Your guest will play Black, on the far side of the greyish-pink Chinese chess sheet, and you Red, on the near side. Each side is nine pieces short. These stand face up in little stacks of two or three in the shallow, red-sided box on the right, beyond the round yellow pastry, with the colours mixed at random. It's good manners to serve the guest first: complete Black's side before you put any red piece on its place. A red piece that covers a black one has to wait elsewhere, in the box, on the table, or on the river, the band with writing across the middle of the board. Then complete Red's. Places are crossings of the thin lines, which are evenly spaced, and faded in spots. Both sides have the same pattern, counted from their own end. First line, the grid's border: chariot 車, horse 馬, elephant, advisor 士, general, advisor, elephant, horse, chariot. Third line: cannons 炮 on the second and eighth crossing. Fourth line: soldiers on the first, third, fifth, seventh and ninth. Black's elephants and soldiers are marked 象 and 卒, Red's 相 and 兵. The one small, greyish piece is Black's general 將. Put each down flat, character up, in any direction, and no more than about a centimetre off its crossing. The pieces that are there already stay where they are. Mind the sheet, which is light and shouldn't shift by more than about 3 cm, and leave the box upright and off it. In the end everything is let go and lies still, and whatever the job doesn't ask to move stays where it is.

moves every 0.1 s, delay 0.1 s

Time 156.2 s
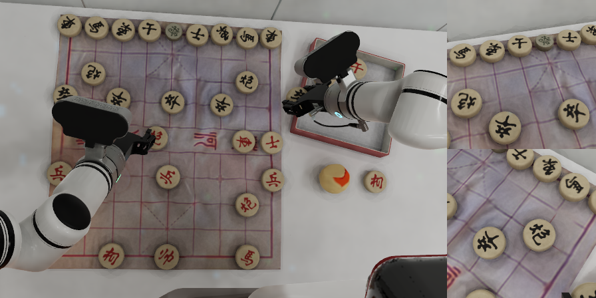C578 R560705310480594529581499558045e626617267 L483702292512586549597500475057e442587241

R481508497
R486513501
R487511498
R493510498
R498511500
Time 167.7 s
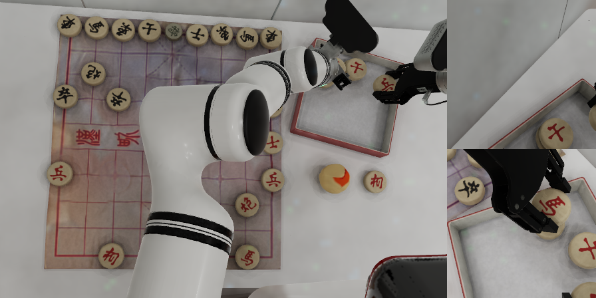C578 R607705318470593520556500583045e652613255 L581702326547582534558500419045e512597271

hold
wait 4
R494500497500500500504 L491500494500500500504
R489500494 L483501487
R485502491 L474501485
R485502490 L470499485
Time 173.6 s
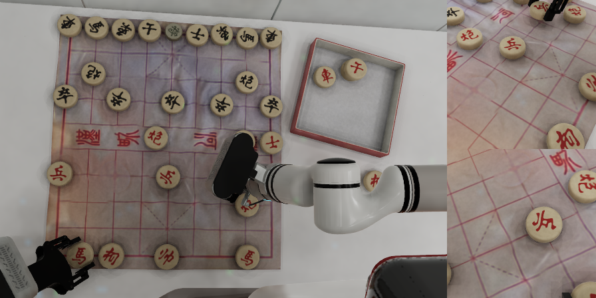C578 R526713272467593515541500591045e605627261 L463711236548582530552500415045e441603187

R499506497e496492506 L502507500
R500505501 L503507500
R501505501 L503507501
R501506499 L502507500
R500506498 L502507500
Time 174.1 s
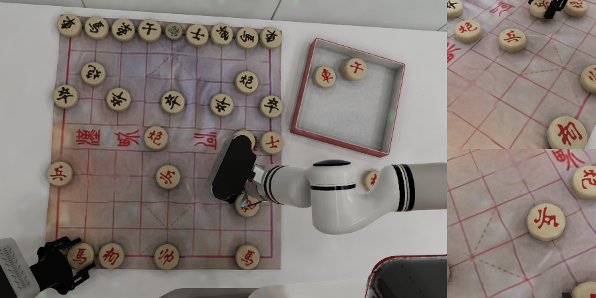C578 R526716272467593515541500591045e604625262 L463715236549582530552500415045e442607188

R500504497e497495503 L502504500
R499502497e497495504 L502502500
L502502500
L501502500
L501502499
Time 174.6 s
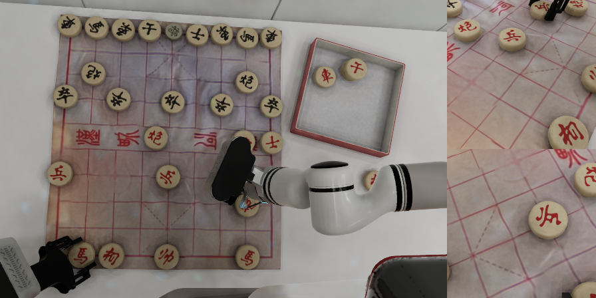C578 R525717272467593515541500591045e603624262 L463716236549582530552500415045e442608188

L501502499
L501502499
L501502499
R500501500500500500514 L501502499500501500514
R500501500500500500513 L501502499500501500513
R500500499500500500509 L501501500500500500509
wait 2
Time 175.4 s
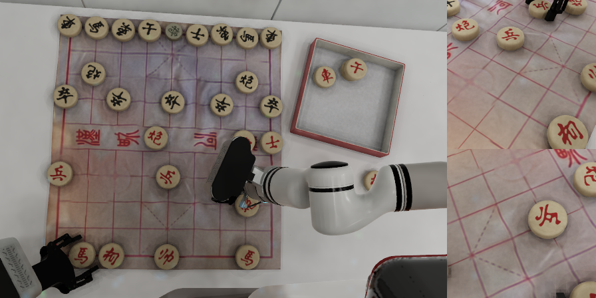C578 R525717272467593515541500591056e603624263 L463716236549582530552500414057e442608188

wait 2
R500495500 L500494500
R500489500 L500489500
R500484503 L497485500
R501482504 L496484500
R506481505e505484511 L498485502
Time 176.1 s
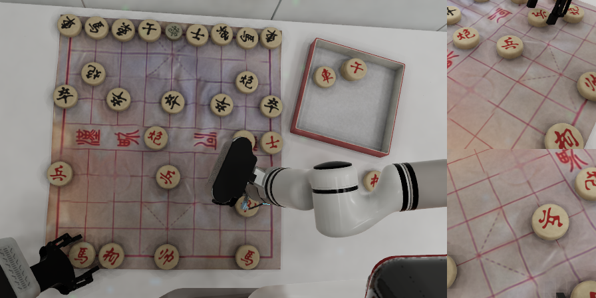C578 R525713271467593514541500591057e604622264 L464712236550581530552500414057e441605187

R510480507500501500500e510483512 L499487504
R522482513501502499500 L502490510500501502500
R529484516501504500500 L504493515
R530488516500504500500 L504495514499501502500
R531490515500504500500 L505496516
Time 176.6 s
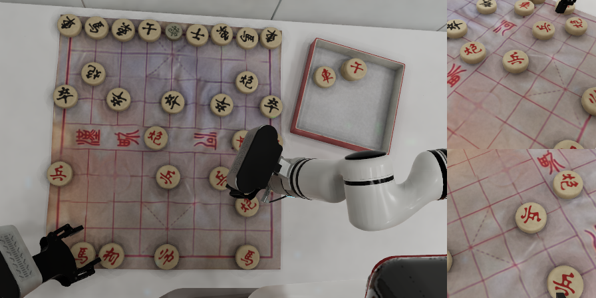C578 R534704274468593515543500590057e612616268 L466706241549582529552500414057e439599187

R533491515500504500500 L506497520500501502500
R536491516501505500500 L508498523500500503500
R522493512501503500500e522500496 L504499514
R522494512500503500500e521501495 L504499515
R528493512500504500500 L506501519499501502500
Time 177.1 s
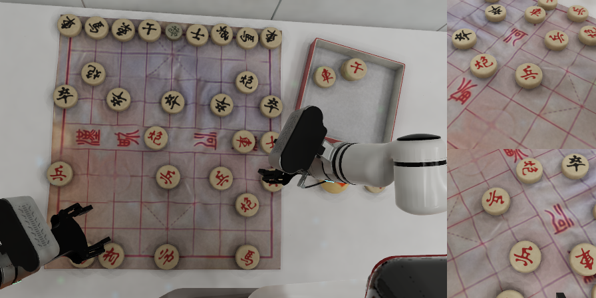C578 R548700280468593517547500588057e627613268 L469705249546584528552500415057e437597192

R536493515500505500500 L510499525
R522495511500503500500 L505499516
R523495511500504500500 L504501515500501502500
R528493512500503500500 L506503518
R537494516501504499500 L509501525500501502500
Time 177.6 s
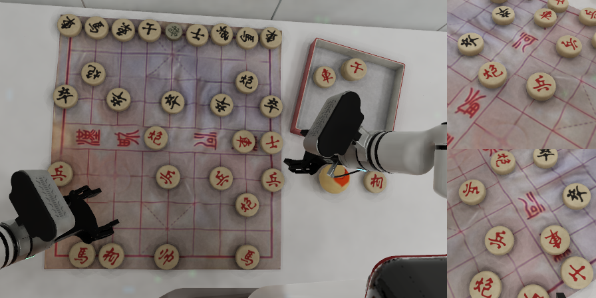C578 R561698285469593518552501585057e638610265 L473706258545585527552499415057e436598199

R522495511501503500500e519499489 L506501515
R522496510500504500500e519501488 L505501514500501502500
R528497510500504501500 L505504515
R537497514500505500500 L508502521501501502500
R524497510500504500500 L505502513
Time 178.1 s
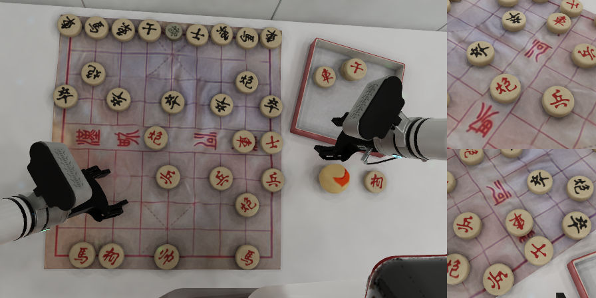C578 R575696290470593520556500583057e649607260 L476707266542587525552499415057e435599207

R523497511500503500500 L506502512500501501500
R528497512500503501500 L506504514499501502500
R536498516501506500500e519495483 L507503519
R535498514501506500500e517497483 L507504519500501502500e503507516
R535499513500506500500 L508505518
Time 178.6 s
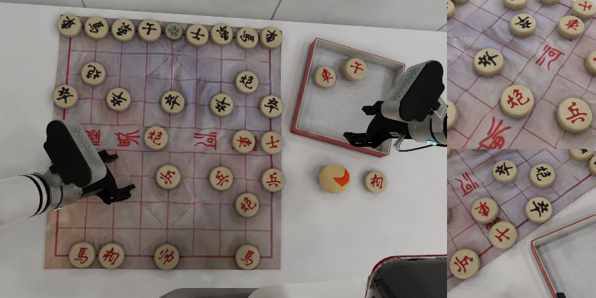C578 R589695296471593522561500579057e658603254 L479709273540588524552500415057e436600215

R527499511500504500500 L507502514500501501500
R524497510500504500500 L506502511499501502500
R523497510500505500500 L505503512
R521498510500504500500 L505501513500501502500
R516497507500503500500 L504502509
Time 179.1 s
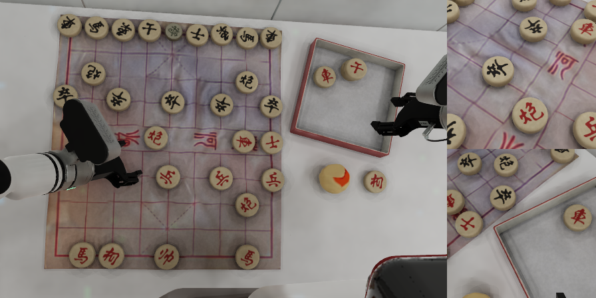C578 R602695301473594523567500575057e663601249 L482711280538590522552499414057e437602222

R514497507501503500500 L504500510
R513497506e504502493 L503501507
R510498505500502500500e503503494 L502501505
R508499503 L502501504
R506498503 L503501504
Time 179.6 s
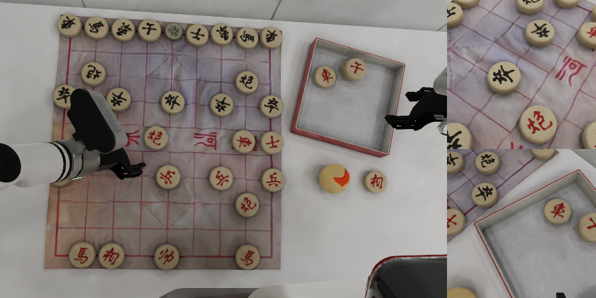C578 R609694304474594524569500572057e665600247 L483712283537590522551500414057e438602226

R507498504 L503501504500500501500
R508498504 L502501504
R507498504 L502500505
R505497504 L501500504
R502498503
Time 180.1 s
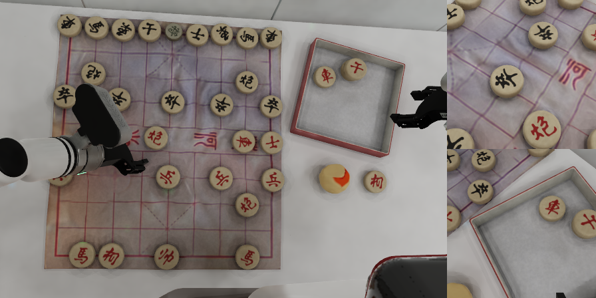C578 R611694304474594524569501572057e665600246 L484712285537590522551500414057e439603228

R501498502
R501498502
R501498502
R501498502
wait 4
L506498504
L513497508
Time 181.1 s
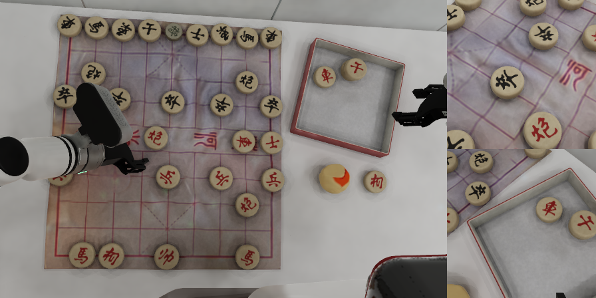C578 R612693305474593524569500572057e666600246 L485712285536591522552500414057e439603229

L519497511
L518499511
L514499508
L511502506
L509505504
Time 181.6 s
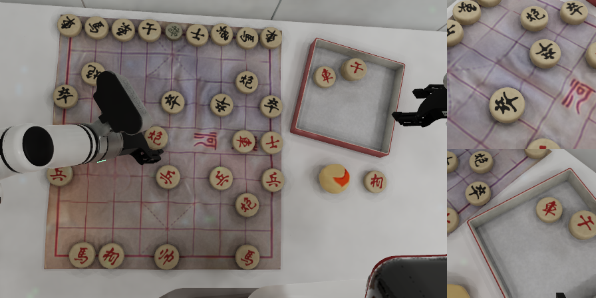C578 R612693305474593524569500572057e666600246 L492712290536591522552500414057e441602234

L508505504
L505504503
L503505502
L501506501
L502507500
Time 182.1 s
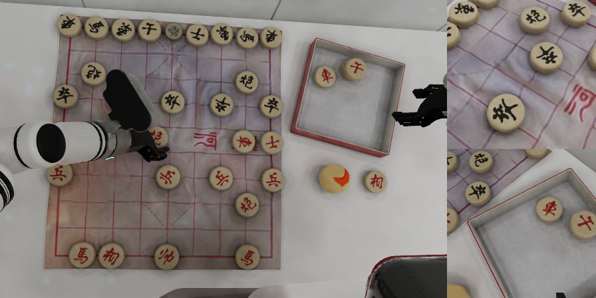C578 R612693305474593524569500572057e666600246 L494715291536590522552500414057e443605236

L502506499
L502504499
hold
hold
hold
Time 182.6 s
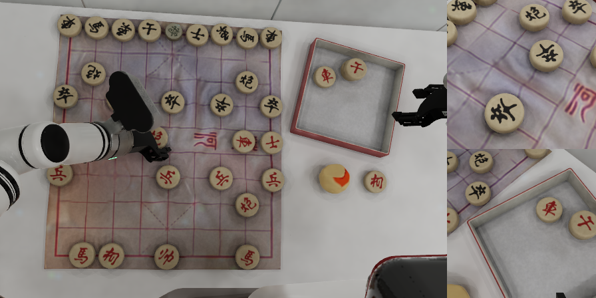C578 R612693305474593524569500572057e666600246 L495716291536590522551500414057e443607237

hold
L499500500499500500480
L499500500499500500480
L501499500500500500488
L502499500500500500493
L499500500500500500493
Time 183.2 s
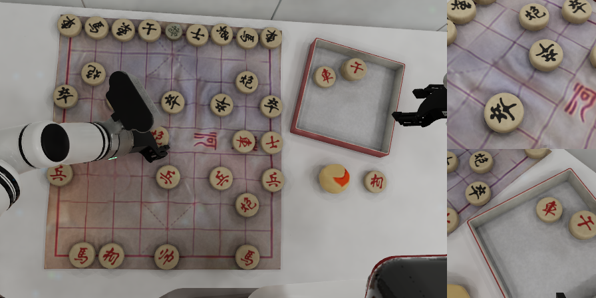C578 R612693305474593524569500572057e666600246 L495717291537591522551500414045e444607237

L498500501500500500493
L499498499
L501497499
L500492500
L499487500
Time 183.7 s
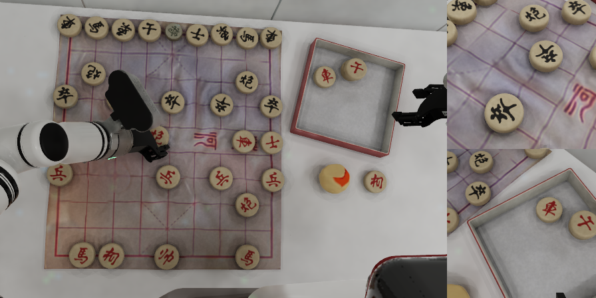C578 R612693305474593524569500572057e666600246 L495715291537591521552499414045e443606237

L498482502
L497481502
L498488502
L498496501
hold
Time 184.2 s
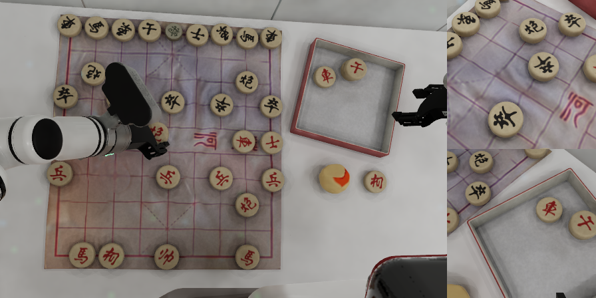C578 R612693305474593524569500572057e666600246 L495709291537591522552500414045e441600236

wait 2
L492499493500500500504
L485498486
L476497478
L474495475
L474496475
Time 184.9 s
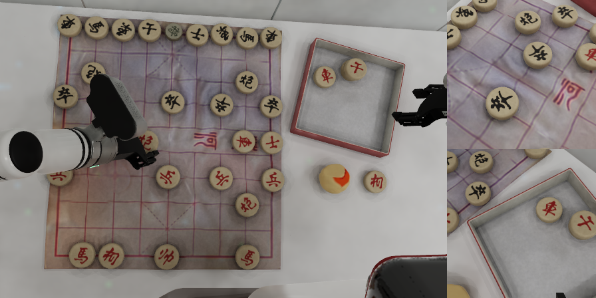C578 R612693305474593524569500572057e666600246 L489707286537590522551500414045e438598230

L474497475
L473498474
L473499472
L473502472
L472505473
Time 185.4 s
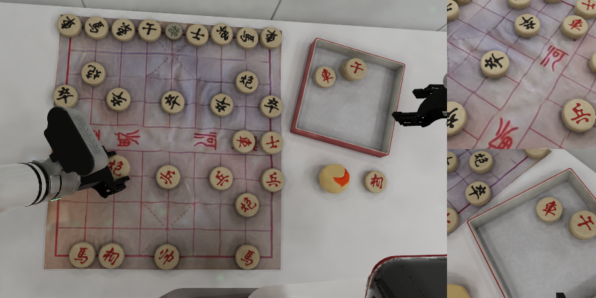C578 R612693305474593524569500572057e666600246 L476705273537590522550501414045e435595217

L479505478
L483506481
L485507484
L487508484
L493509489
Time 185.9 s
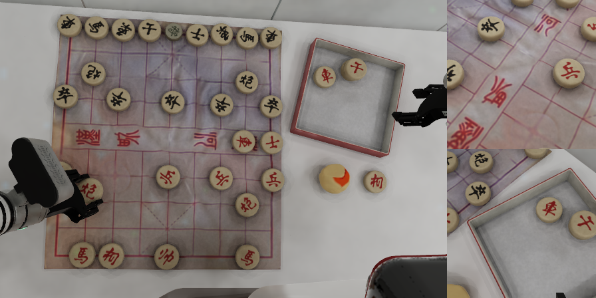C578 R612693305474593524569500572057e666600246 L465708263536591522551500414045e435596208

L496511494
L499510496
L500508497
L500507498
L501507499
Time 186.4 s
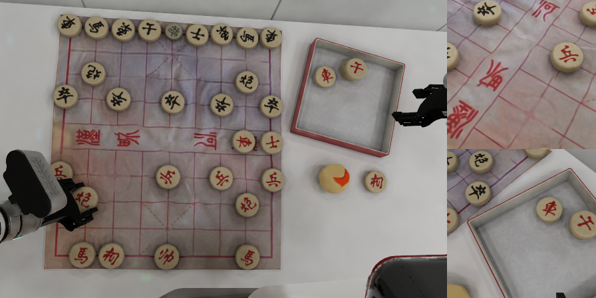C578 R612693305474593524569500572057e666600246 L463713261536591521551500414045e435600206

L502507500
L502507500
L502507500
L502504500
L502501500
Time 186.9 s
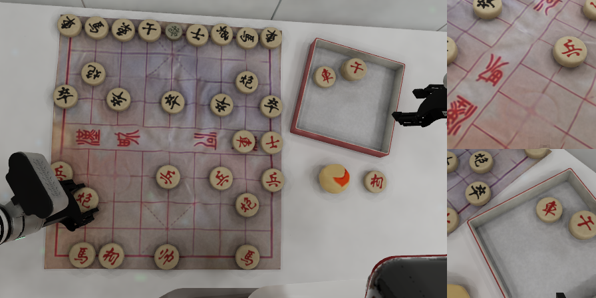C578 R612693305474593524569500572057e666600246 L463716261536591522552500414045e436603207

hold
hold
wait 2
L500500500500500500514
L500500500500500500513
L500500500500500500509
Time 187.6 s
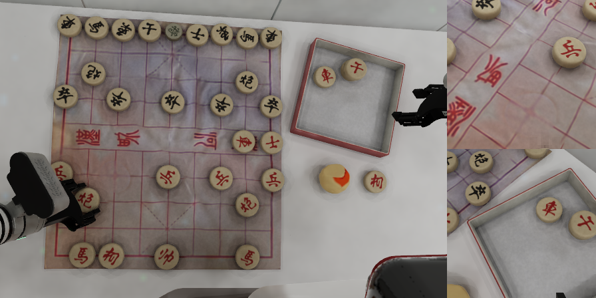C578 R612693305474593524569500572057e666600246 L463716261536591522552500414052e436603207

hold
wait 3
L500495500
L500489500
L498485500
L497483500
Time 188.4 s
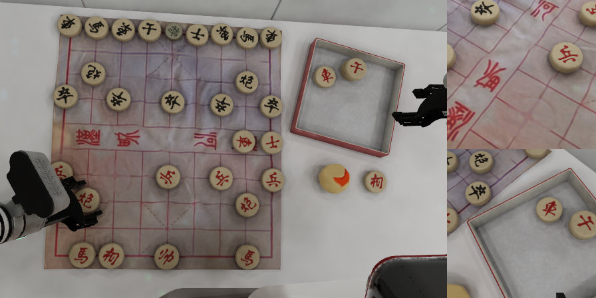C578 R612693305474593524569500572057e666600245 L464713261537590521551499414057e436601206

R500503495501500501500 L503483501
R500505490502499502500 L509483503501500500500
R503507486503498503500 L519487506502500499500
R504507485503497503500 L526491509502500498500
R504507485503498503500 L527494509502501498500
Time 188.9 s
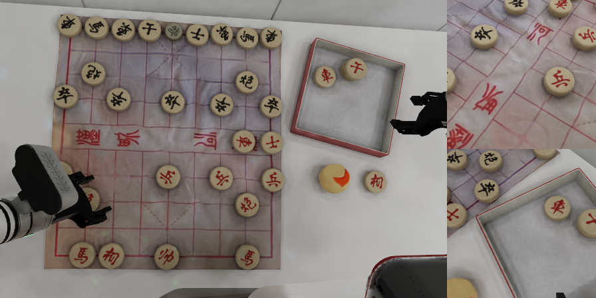C578 R611695301470592527567500574057e668601240 L471706262539589523552499414057e434595206

R502506484504498504500 L528496510503500498500
R503507481504497505500 L531497510503500497500
R504509480503497505500 L534497511502500497500
R503506487502499503500 L521498509
R502505487502499504500e503507480 L521498510502501498500
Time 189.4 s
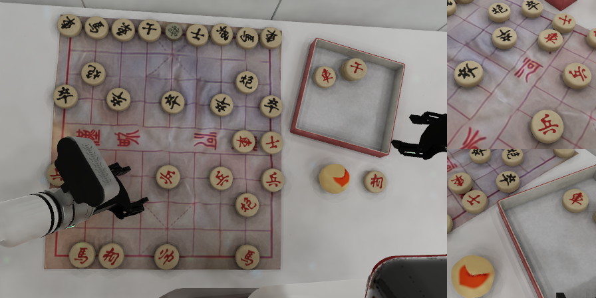C578 R612698293462587531562500578057e673603228 L486704267543587525552499414057e434596210

R501507484503497505500 L528500510502500498500e502508510
R502511479502499506500 L537498511503501497500
R500506487501500504500 L523499508502501498500
R501506488501500504500 L522500509
R499507488504497505500 L529502510
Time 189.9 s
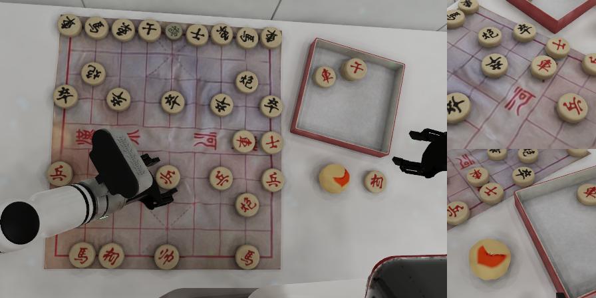C578 R613701286454582533558499582057e674606218 L499704270546585527552499414057e436598217

R500510482502498507500 L537499515503502499500
R499506488501500505500 L523497514504502499500
R499506489500500505500 L524499512503502500500
R499507489503497506500 L529504510500500501500
R498509485502498507500 L538495524505503501500e548480579
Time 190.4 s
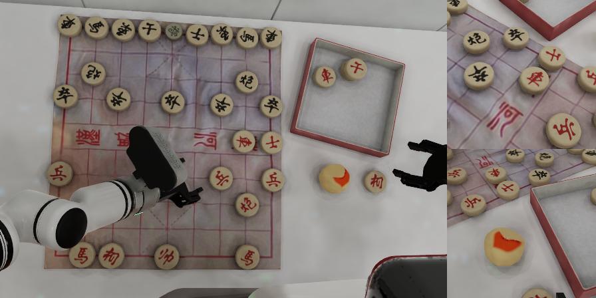C578 R614704280446576535553498585057e671612208 L511708271545586524553496415057e441595236

R496509484502497508500 L540495528504501502500
R497508485503496509500 L541502515499501502500
R497506488502498508500 L533501510499500501500
R496505490502498508500 L526502508499500503500
R497505491503497508500 L524504506498500504500
